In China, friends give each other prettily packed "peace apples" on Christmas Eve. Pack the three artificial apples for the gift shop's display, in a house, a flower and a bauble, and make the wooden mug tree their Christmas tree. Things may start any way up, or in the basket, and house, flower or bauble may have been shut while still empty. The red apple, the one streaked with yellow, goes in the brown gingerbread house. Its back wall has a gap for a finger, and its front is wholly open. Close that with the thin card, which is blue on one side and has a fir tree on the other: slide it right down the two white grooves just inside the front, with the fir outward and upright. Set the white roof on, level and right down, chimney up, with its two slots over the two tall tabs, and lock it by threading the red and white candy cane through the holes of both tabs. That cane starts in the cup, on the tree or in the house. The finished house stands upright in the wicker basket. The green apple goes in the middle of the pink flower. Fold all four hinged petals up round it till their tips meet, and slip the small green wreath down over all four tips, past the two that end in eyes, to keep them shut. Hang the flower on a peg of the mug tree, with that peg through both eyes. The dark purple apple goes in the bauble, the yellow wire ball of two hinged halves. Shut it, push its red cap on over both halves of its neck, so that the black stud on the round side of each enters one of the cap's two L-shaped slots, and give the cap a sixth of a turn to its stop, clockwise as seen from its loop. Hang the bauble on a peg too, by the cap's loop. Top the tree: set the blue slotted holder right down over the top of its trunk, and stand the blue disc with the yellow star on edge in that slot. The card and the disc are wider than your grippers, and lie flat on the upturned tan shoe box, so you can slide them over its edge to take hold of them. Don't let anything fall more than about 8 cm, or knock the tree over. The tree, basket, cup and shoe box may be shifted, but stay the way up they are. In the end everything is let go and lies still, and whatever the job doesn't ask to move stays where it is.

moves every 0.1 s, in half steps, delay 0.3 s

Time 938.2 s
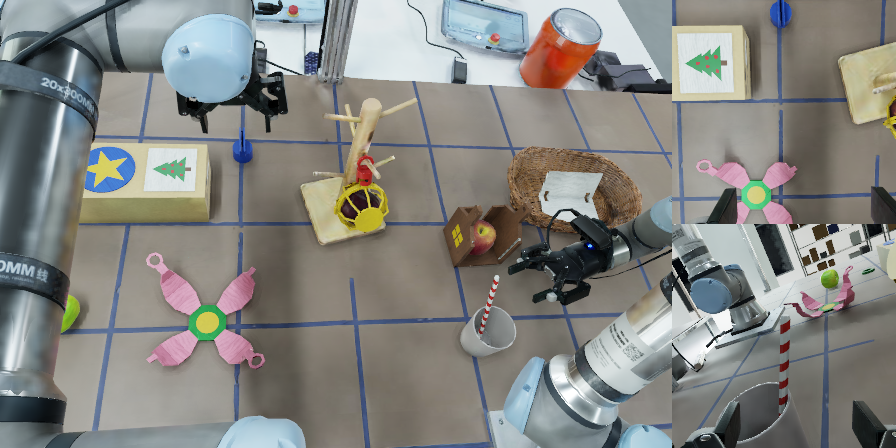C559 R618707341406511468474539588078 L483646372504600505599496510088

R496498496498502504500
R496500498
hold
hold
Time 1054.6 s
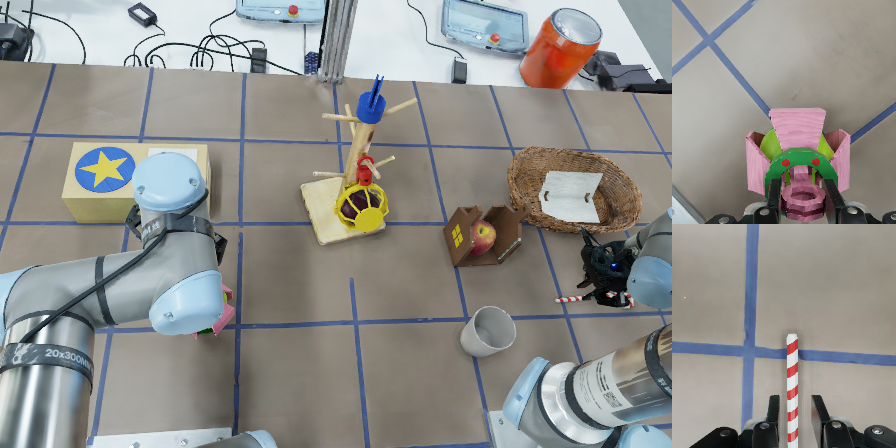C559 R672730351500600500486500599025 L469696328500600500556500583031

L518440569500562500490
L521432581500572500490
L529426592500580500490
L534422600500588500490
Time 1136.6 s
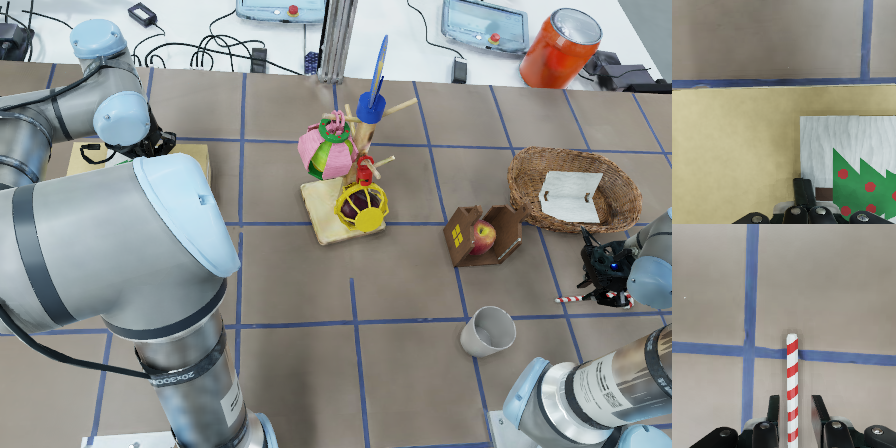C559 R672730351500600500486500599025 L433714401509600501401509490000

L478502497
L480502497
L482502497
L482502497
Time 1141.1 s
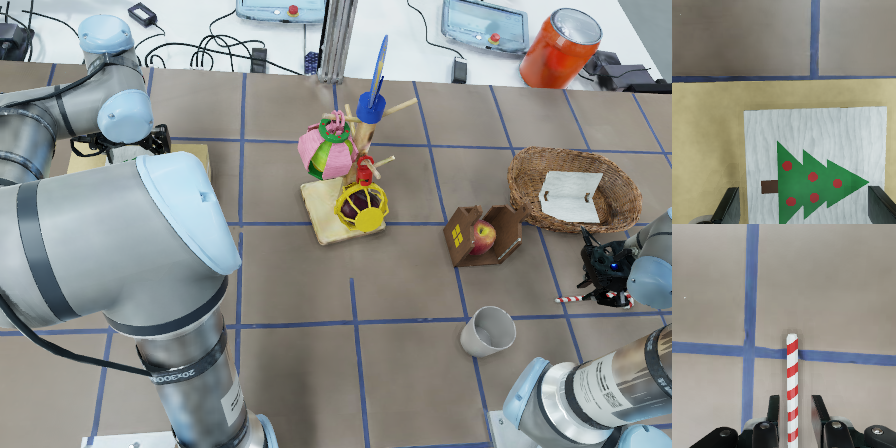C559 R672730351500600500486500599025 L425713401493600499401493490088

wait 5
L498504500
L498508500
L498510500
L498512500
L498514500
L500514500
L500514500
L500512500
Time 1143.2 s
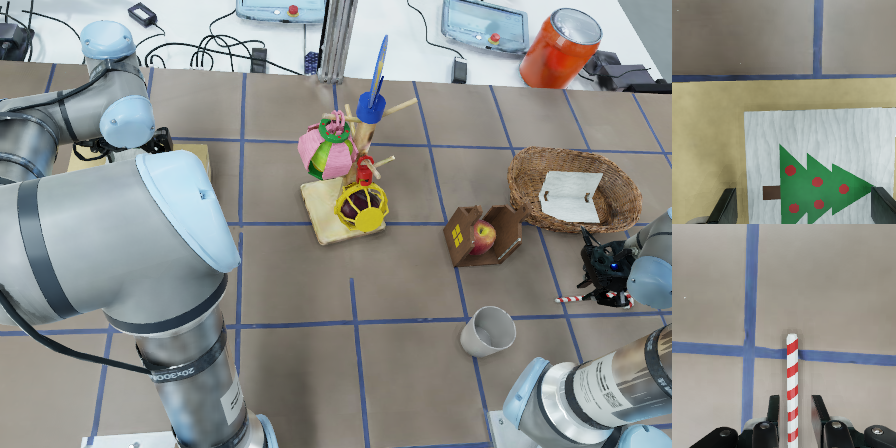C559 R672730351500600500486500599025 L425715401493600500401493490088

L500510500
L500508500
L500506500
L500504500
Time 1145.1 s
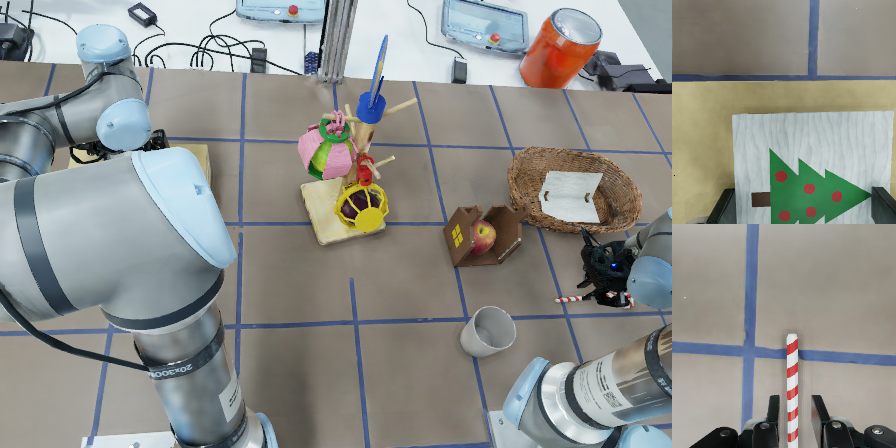C559 R672730351500600500486500599025 L422717400493600500401493488088

L472500494500496500500
L474500494500496500500
L476500495
L500500500500500500500
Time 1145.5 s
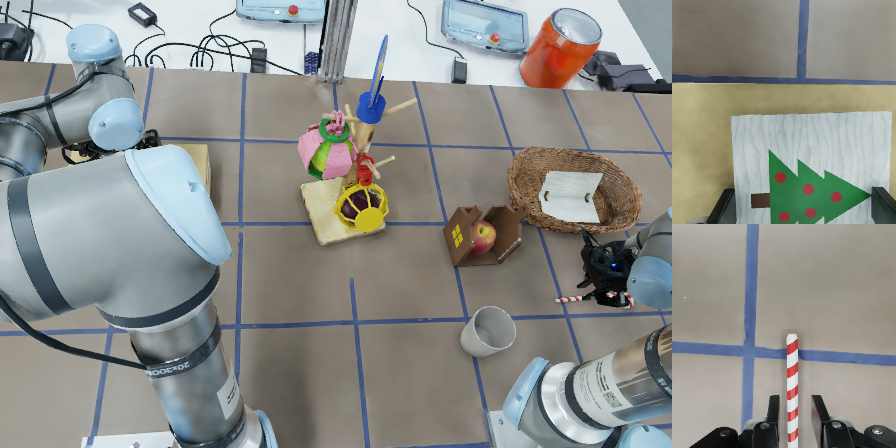C559 R672730351500600500486500599025 L419717400493600499401493486088

hold
hold
hold
hold
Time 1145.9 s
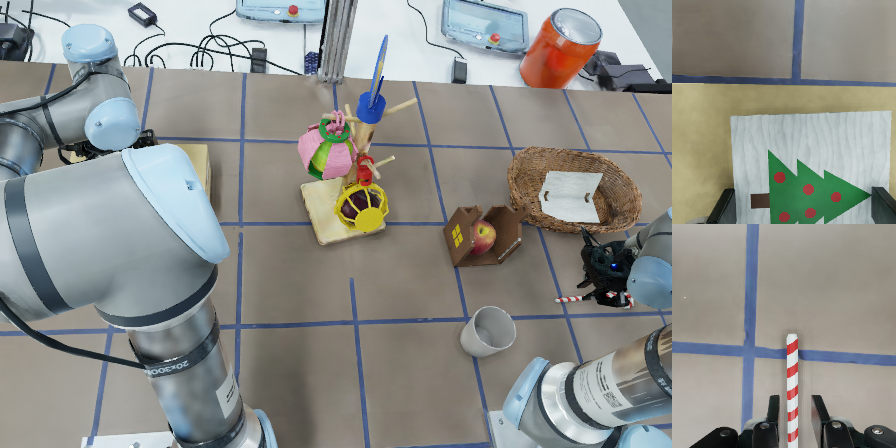C559 R672730351500600500486500599025 L418717400493600499401493486088

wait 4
L496500498
L490500497500498500500
L484500495
L480500495500496500500
L474498492
L472498492
L472498492500494500500
L500500500500500500500
hold
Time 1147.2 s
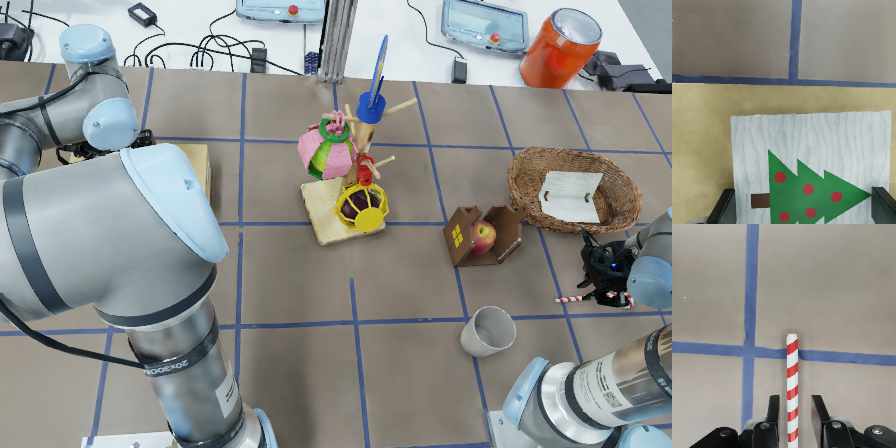C559 R672730351500600500486500599025 L417717399493600499401493485088

hold
hold
hold
hold
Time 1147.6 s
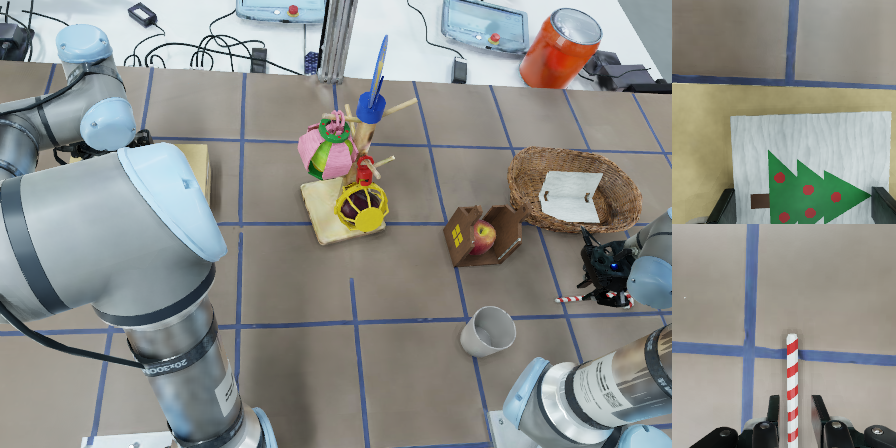C559 R672730351500600500486500599025 L417717399493600499401493485088

hold
hold
L500498500
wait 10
L492498500
L484496497500498500500
L478498495500496500500
L474498492
L473500490500494500500
L473500490
L473500490500494500500
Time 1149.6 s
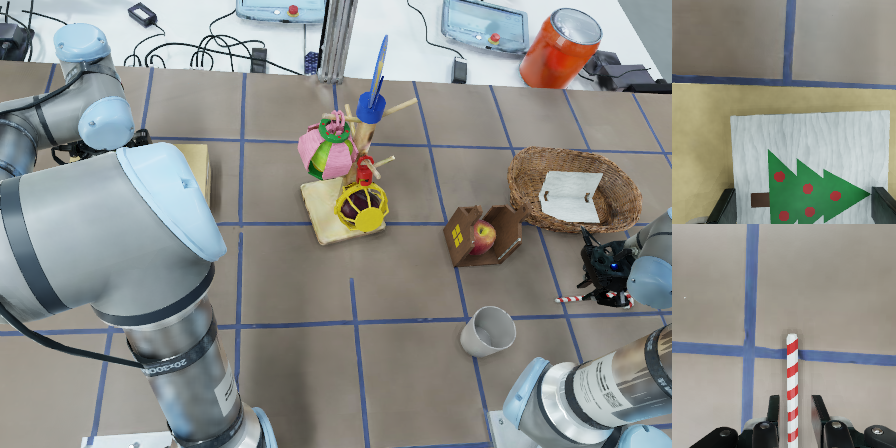C559 R672730351500600500486500599025 L415716399493600499402493484088

L473500490500494500500
L471500490500494500500
L471502490500494500500
L471502490500494500500
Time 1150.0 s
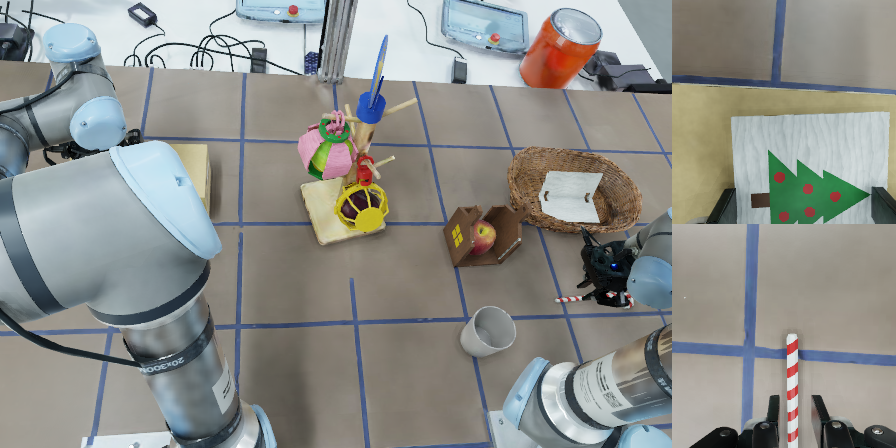C559 R672730351500600500486500599025 L412716398494600499402493482088

L471502488500494500500
L471502488500494500500
L471502488
L479502491
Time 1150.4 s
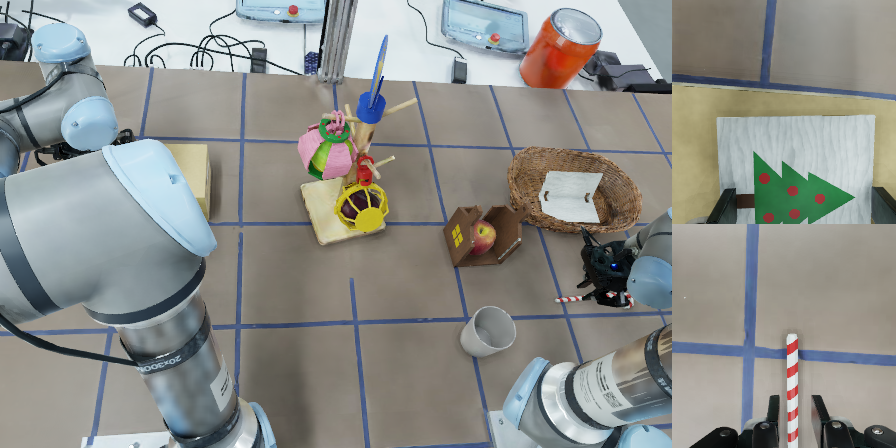C559 R672730351500600500486500599025 L408716397494600499402494479088

L481502491500496500500
L481502491
L482502493500496500500
L482502493
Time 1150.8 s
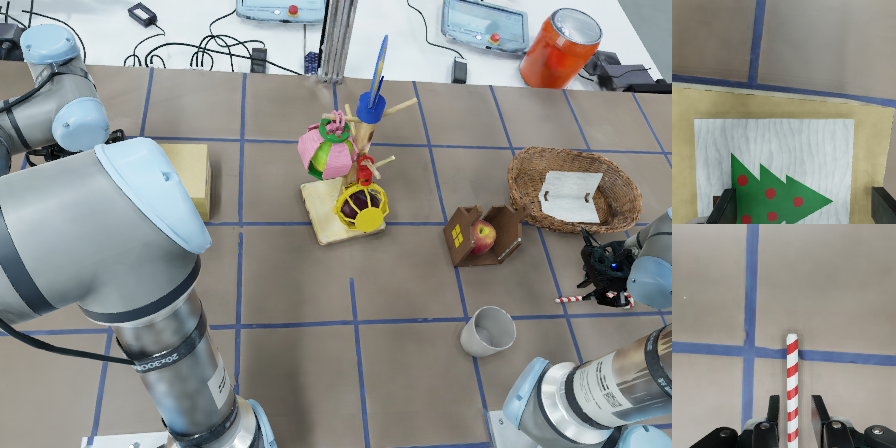C559 R672730351500600500486500599025 L405716396494600499403494477088

L484502493
L484502493498496500500
L486502493
L488502493
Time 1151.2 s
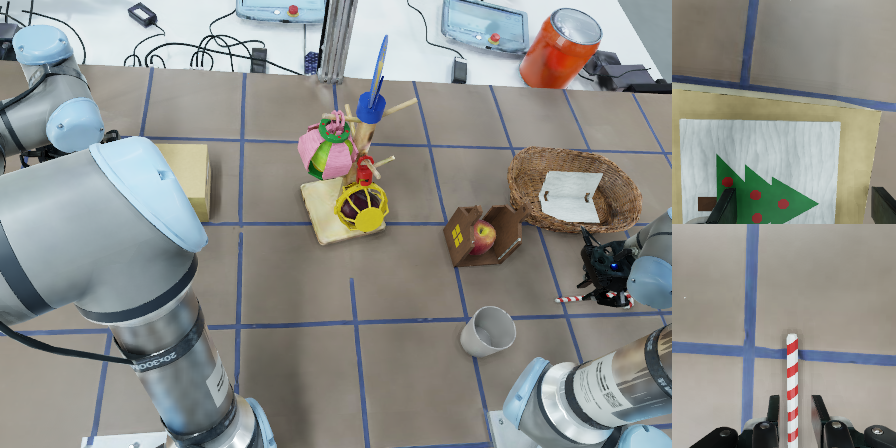C559 R672730351500600500486500599025 L403716395494600499403494476088

L488502493
L488504493500498500500
L490504495
L490504495
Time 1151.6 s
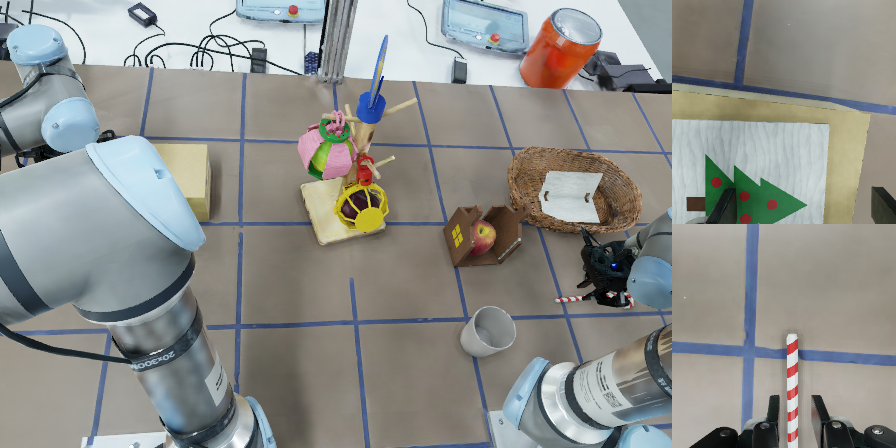C559 R672730351500600500486500599025 L401716394494600498403493475088

L492504496500498500500
L494504496
L494504496
L494504496
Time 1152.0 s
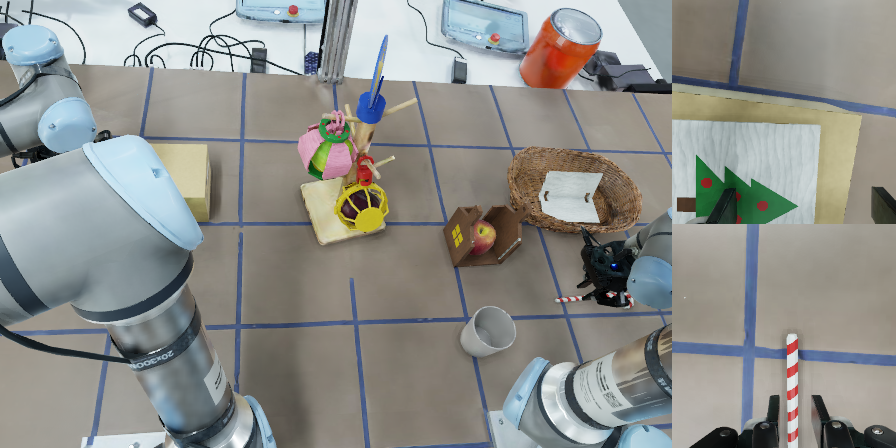C559 R672730351500600500486500599025 L400716394493600499404493474088

L494504496
L494504496500498500500
L494504496
L494504496
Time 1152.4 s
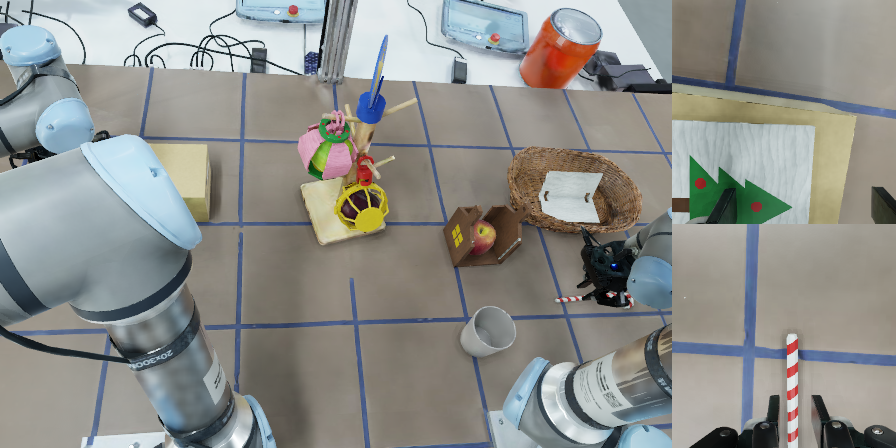C559 R672730351500600500486500599025 L399716394493600499404493474088

L494502496
L494502496
L496502496
L498502496
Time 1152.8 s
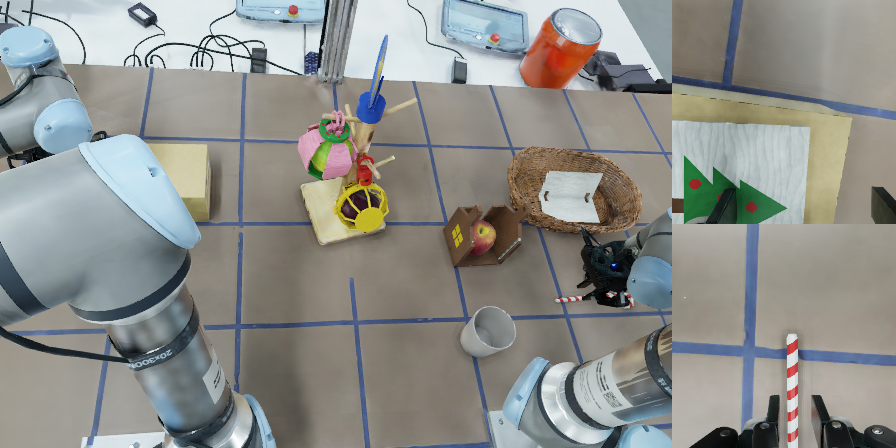C559 R672730351500600500486500599025 L398716393493600499404493473088

hold
hold
hold
hold
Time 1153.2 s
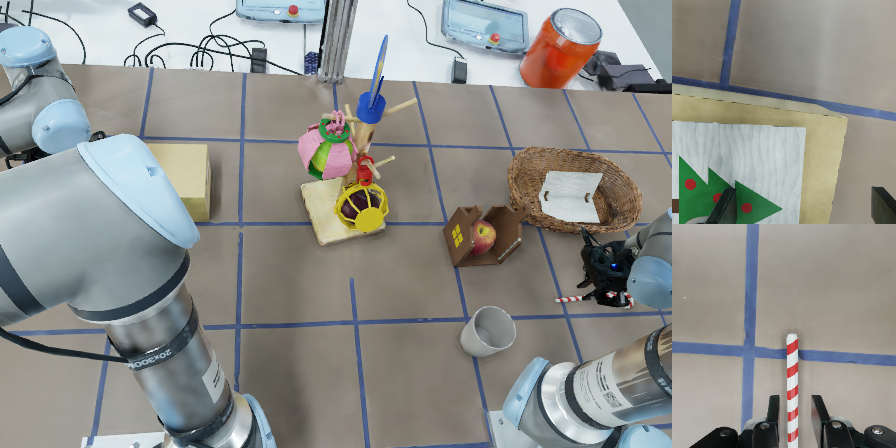C559 R672730351500600500486500599025 L398716393493600499404493473088

hold
L500494500
L500486500
L500486500
L500486502
L510490507
L521494511500502500500
L531496514
L537498516500506500500
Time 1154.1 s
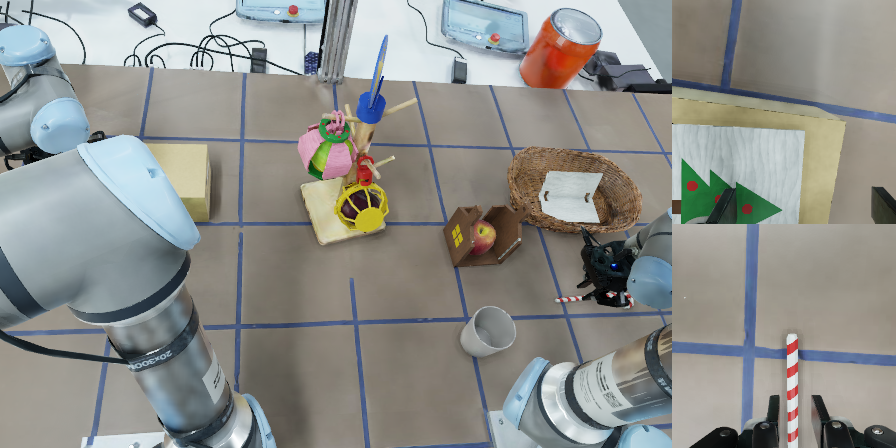C559 R672730351500600500486500599025 L398715393494600498404493473088

L537500516500506500500
L535500516500506500500
L531500514
L529502514500504500500
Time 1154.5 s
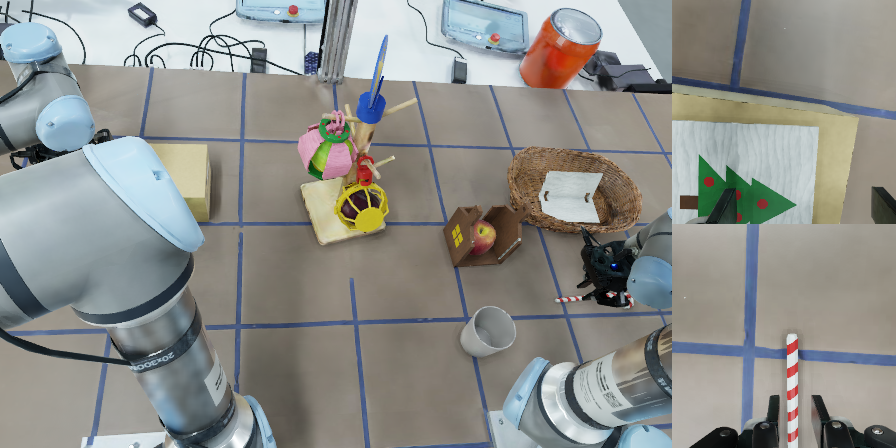C559 R672730351500600500486500599025 L402714394494600498403494475088

L527502512
L525502512500504500500
L523504509
L521504509500504500500
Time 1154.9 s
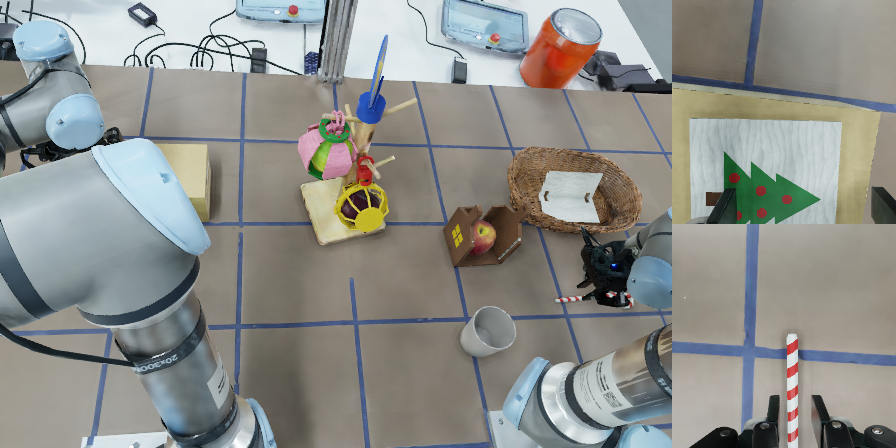C559 R672730351500600500486500599025 L405714396494600499403494476088

L519504509
L518504507
L516504507500504500500
L516504507
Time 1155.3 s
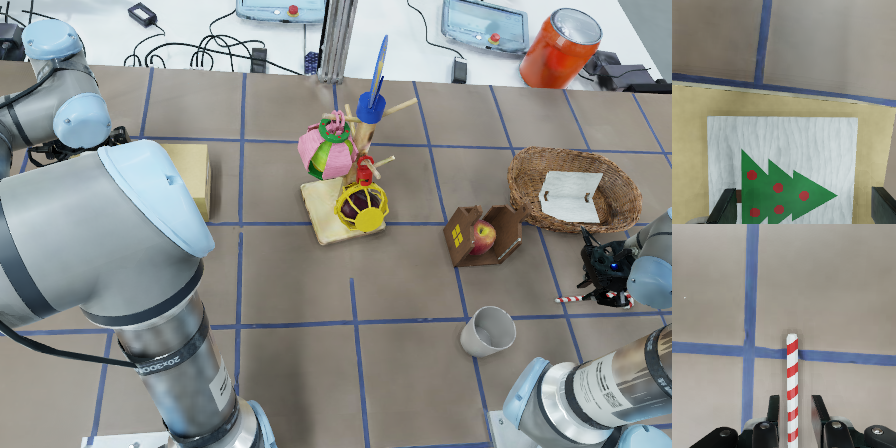C559 R672730351500600500486500599025 L408714397494600499403494478088

L514504507
L512504507
L512504507
L510504507
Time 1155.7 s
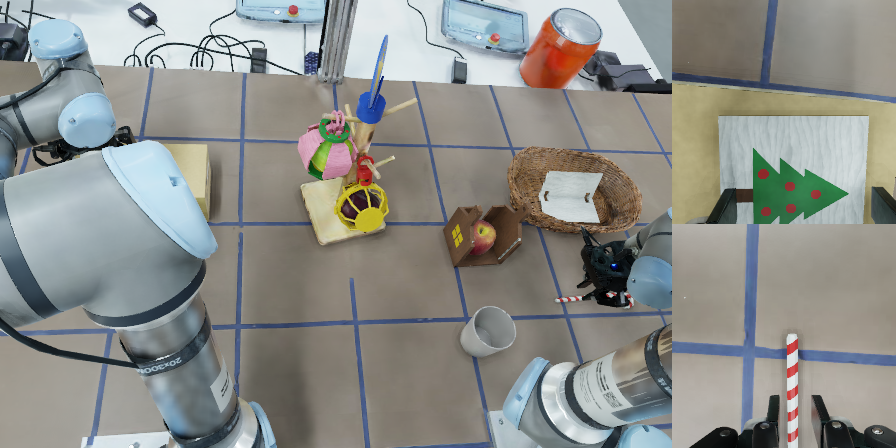C559 R672730351500600500486500599025 L409714397494600499402494479088

L510504507
L510504505500502500500
L510504505
L510504505
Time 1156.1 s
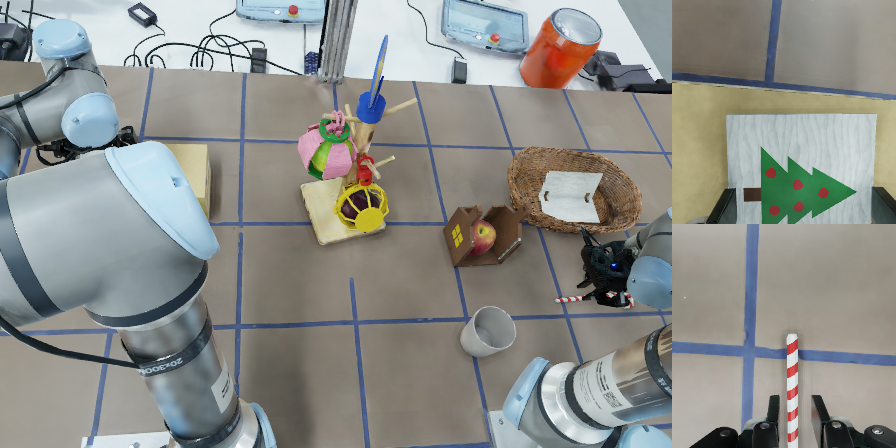C559 R672730351500600500486500599025 L410714398494600499402494479088

L510504505
L510504505
L510504505
L510504505500502500500
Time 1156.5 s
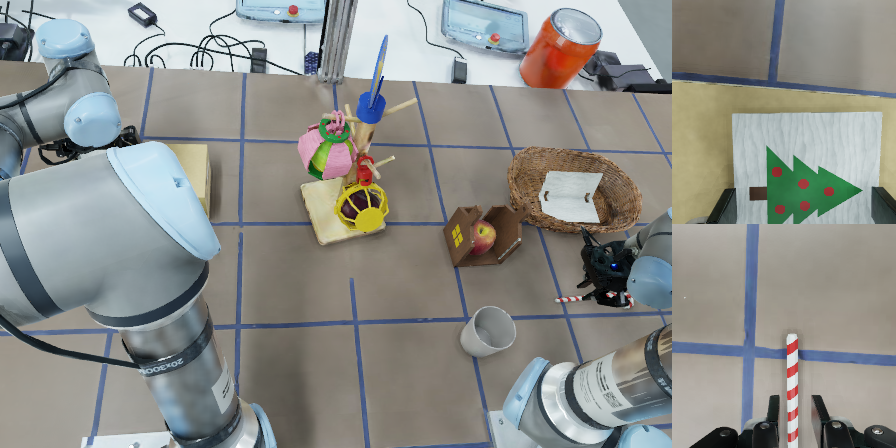C559 R672730351500600500486500599025 L411714398494600499402494480088

L508504504
L506504504
L504504504
L502504504
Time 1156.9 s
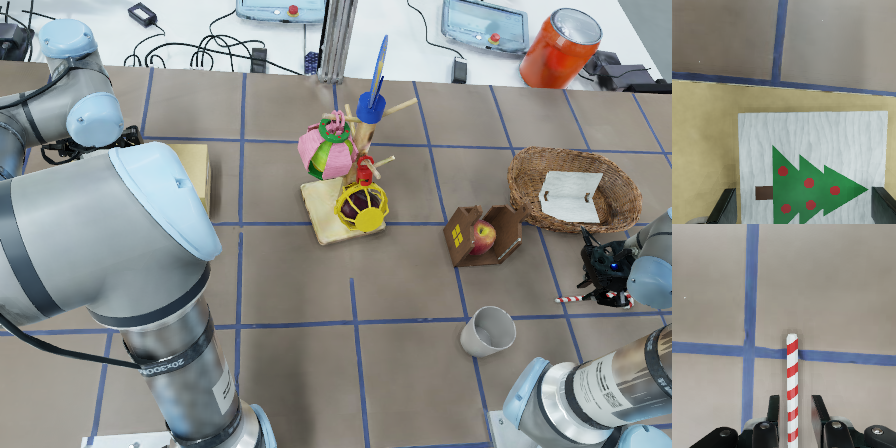C559 R672730351500600500486500599025 L412714398494600499402494480088

L502502502
hold
hold
hold
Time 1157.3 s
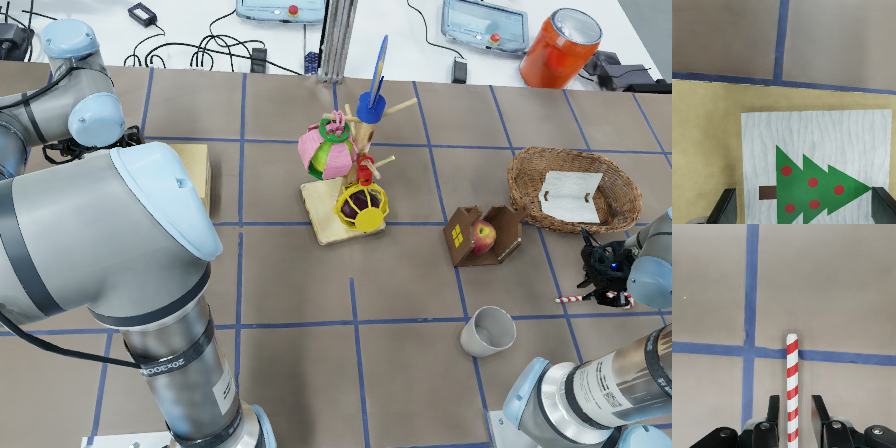C559 R672730351500600500486500599025 L413715399494600499402494481088

hold
L500504500
L498510500
L498514500
L498512498
L498510498
L498506498
L498504498
L498504498
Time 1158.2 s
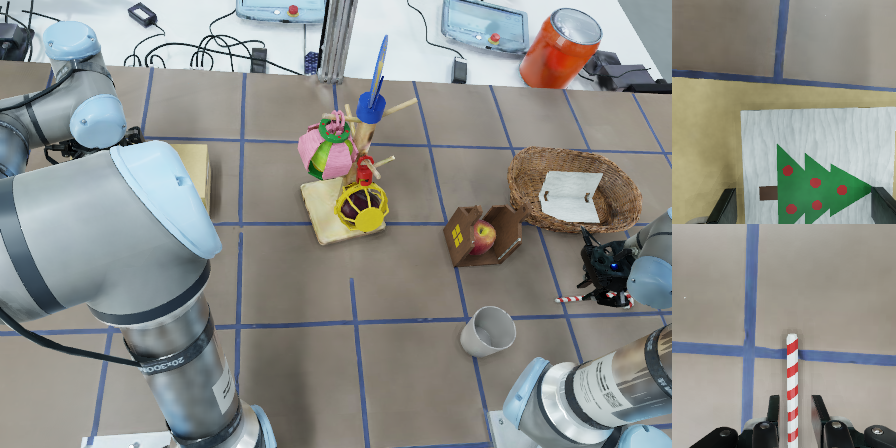C559 R672730351500600500486500599025 L413716399494600499402493481088

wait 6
L471498490500494500500
L415498473500484500500
L388498461500480500500
L402498466500482500500
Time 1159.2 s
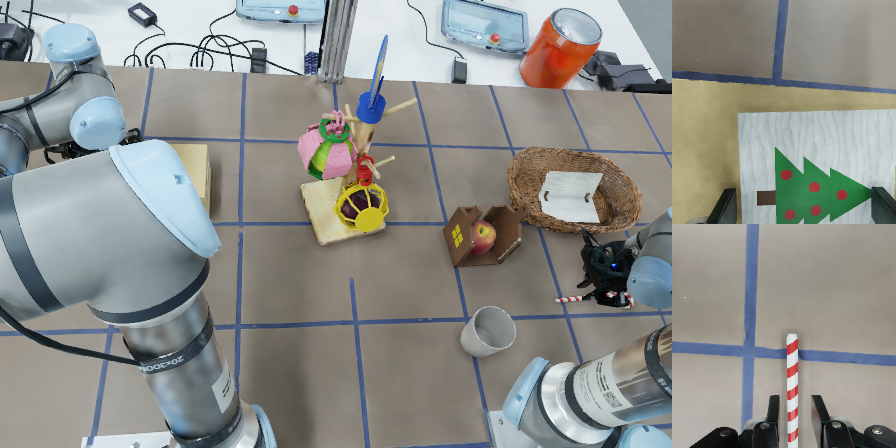C559 R672730351500600500486500599025 L411717398494600499402494480088

L429498474500486500500
L461498486500492500500
L480498493
L490498497
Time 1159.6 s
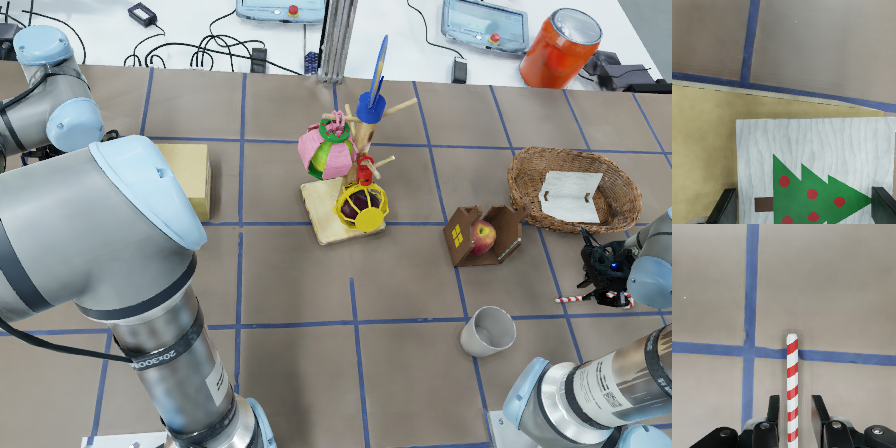C559 R672730351500600500486500599025 L400717394494600498404494473088

L496498500
hold
hold
hold
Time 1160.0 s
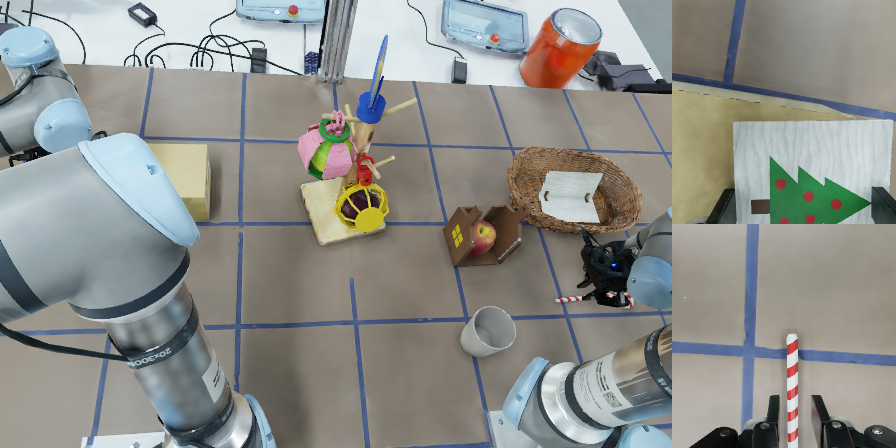C559 R672730351500600500486500599025 L398717394494600498404494472088

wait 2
L504488500
L504476500
L504472500
L504474500
L502482500
L492482500505500486500
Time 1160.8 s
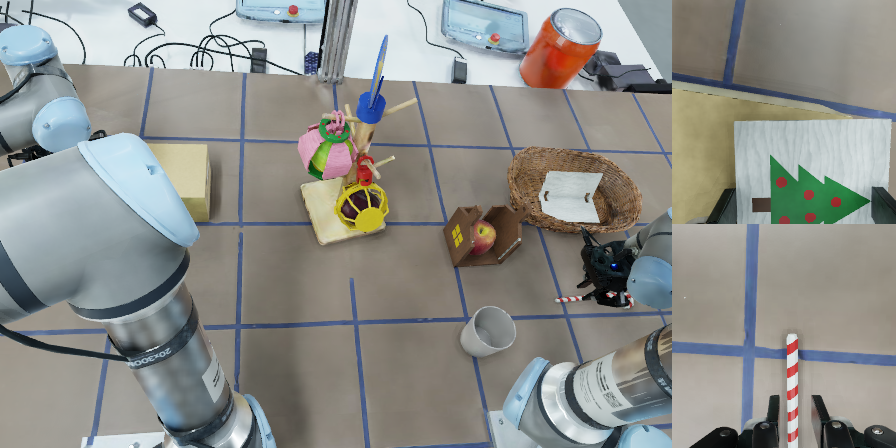C559 R672730351500600500486500599025 L398715394494600498404494471088

L484482497508500472500
L480482497510500471500
L474480494512500463500
L472476492513500457500
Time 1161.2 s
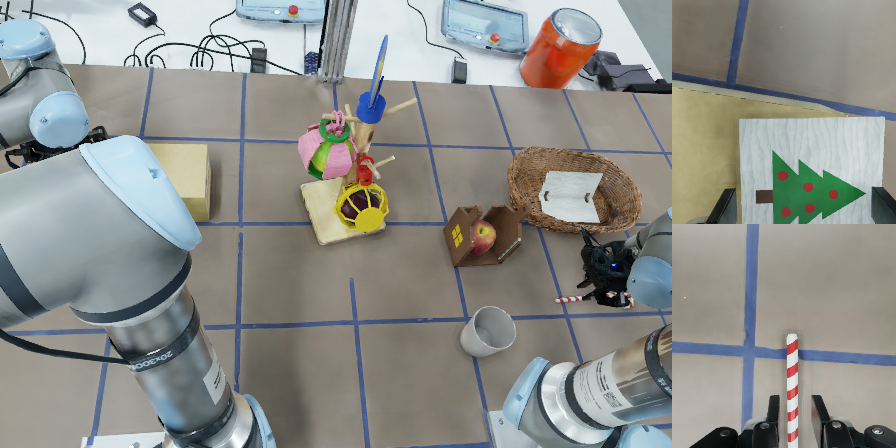C559 R672730351500600500486500599025 L398713394497600499404496472088

L474480494512500461500
L472478492513500457494
L470478492515500455494
L474482492512500461494
